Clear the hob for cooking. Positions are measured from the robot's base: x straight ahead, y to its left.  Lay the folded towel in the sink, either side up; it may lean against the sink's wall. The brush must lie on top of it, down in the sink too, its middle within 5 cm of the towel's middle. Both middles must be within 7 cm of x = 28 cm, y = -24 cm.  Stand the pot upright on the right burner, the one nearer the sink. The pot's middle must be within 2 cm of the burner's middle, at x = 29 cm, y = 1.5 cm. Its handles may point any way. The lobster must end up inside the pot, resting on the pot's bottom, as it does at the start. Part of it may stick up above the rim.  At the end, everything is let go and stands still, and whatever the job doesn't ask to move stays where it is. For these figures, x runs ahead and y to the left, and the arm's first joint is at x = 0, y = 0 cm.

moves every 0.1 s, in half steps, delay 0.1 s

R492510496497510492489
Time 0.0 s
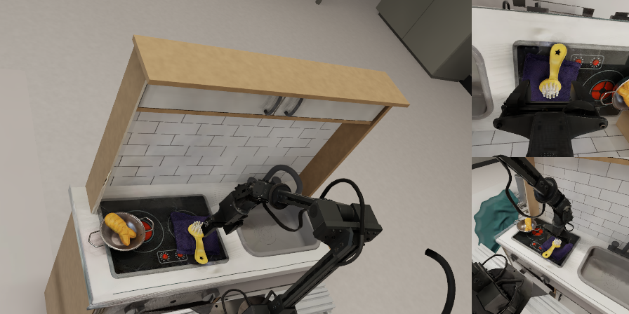C541 R577698398485599503411488456056

R486518493495518482489
R479522490496516479484
R476526490494514480489
R483516497497504488494
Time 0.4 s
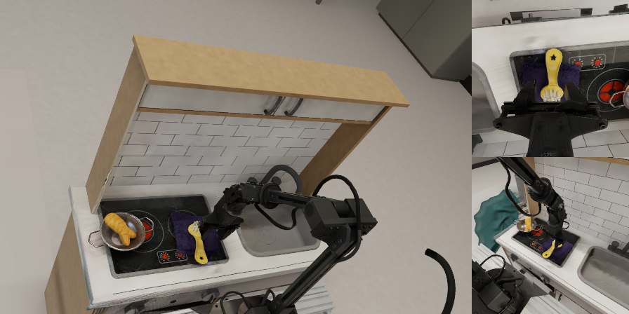C541 R575701396498600500403498476036

R491508501499494496500
R499504503
R501504502
R499504503
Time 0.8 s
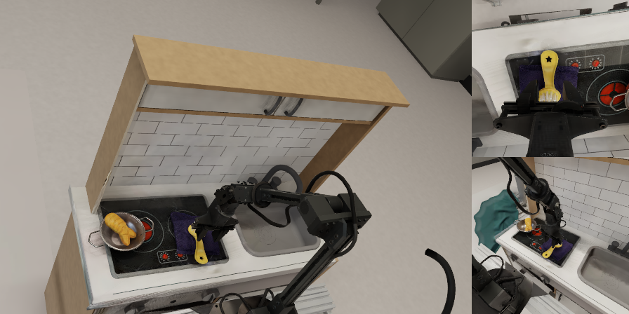C541 R574702396499600499403499475035

R501502504
hold
hold
hold
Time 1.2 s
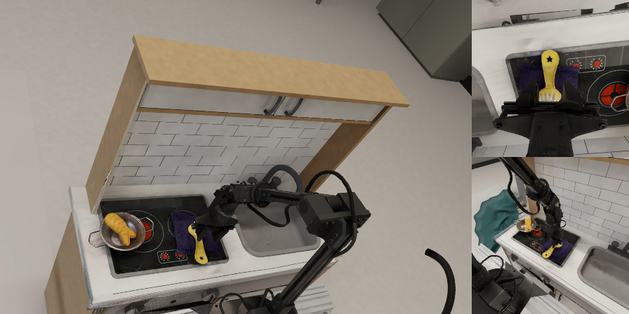C541 R574702396500600499403499474035

hold
R500520500
R500538500
R501544494
R503540493
R502532492
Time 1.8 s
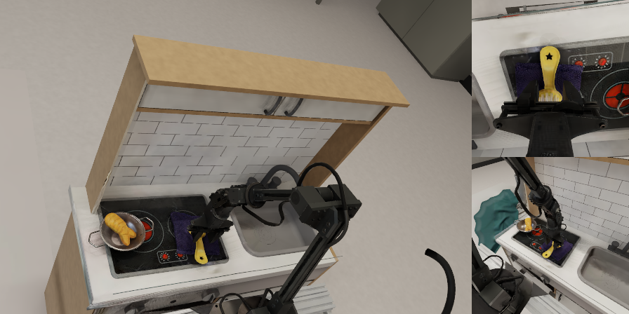C541 R573709399499600502404500474035

R503526491
R503516491496500501465
R503506491496500501465
R504502492497502499481
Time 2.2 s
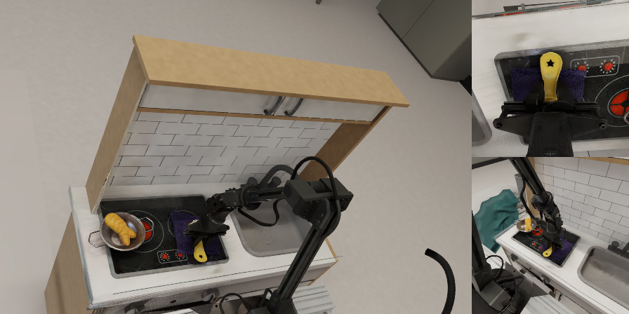C541 R573712398499600502404500472018

R504502492497502499483
R504502492497502499483
R504502492497502499483
R503480493
R501456494
R502446496
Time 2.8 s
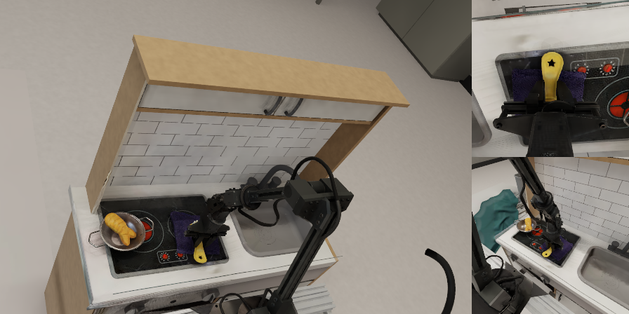C541 R574710396501600498404500472018

R499438506
R498460508
R497480509
R497490507
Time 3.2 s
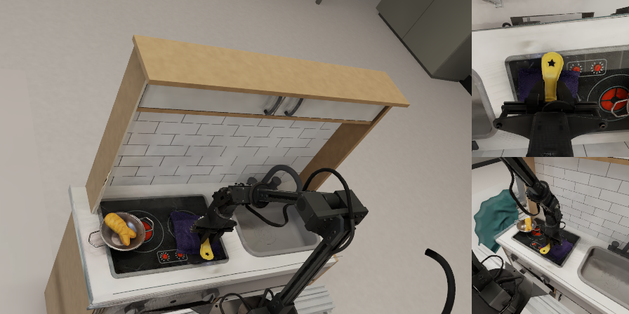C541 R574704395500600498404500472018

R499492506
R497492507
R497492507
R499492506
R499496503
hold
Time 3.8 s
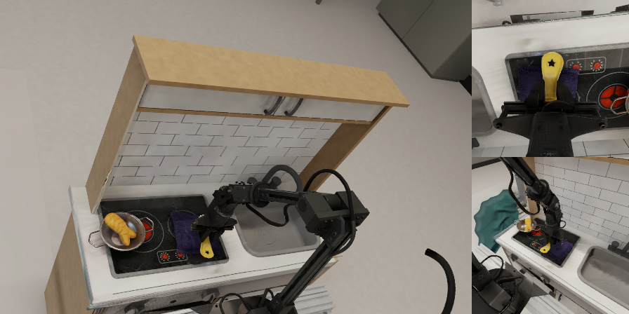C541 R574703396500600499404500472018

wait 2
R507500522
R515500540
R526508571
R540516591
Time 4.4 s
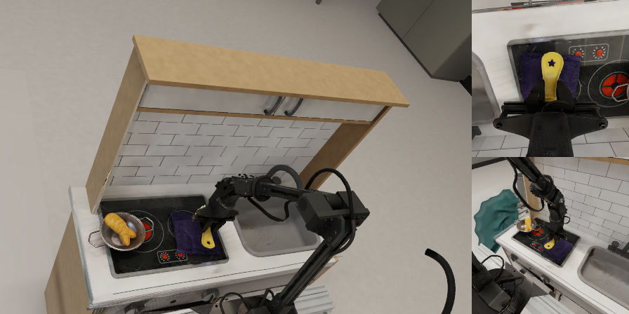C541 R574701405498600502404499470018

R547526603496506498490
R550532606496506498490
R549542602494504499490
R547548596494504499490
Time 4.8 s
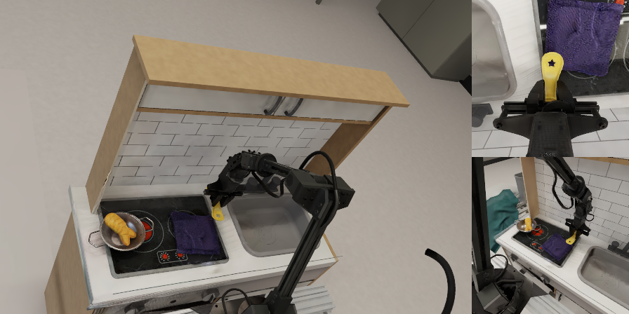C541 R582703428498600503404499472018

R536558560494504499490
R523564528
R512554507
R506540501
